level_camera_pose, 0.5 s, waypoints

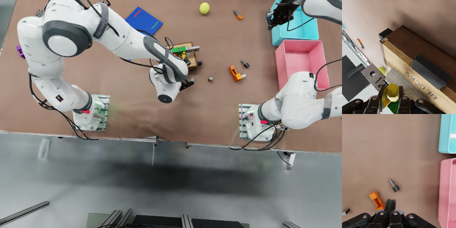R 510 743 615, 0 100 0, 100 0 -6, 1. L 81 916 532, 32 45 83, -70 71 -12, 22. Camera 1035, 0 98 22, 100 0 0
R628686404500600500600500494001 L520729383532545583430571488022

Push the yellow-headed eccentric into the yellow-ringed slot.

R628686404500600500600500494000 L520729384532546583430571487000
